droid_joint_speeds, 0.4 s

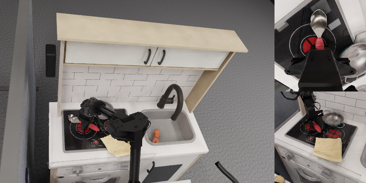R joints 19 25 15 -6 45 -37, 341 101 18, 10 -6 -99, 85 -52 12, 20. Camera -206 243 885, 61 -32 -73, -19 -95 26

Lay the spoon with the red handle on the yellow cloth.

[-0.02, -0.18, -0.02, 0.02, 0.21, -0.05, 1.00]
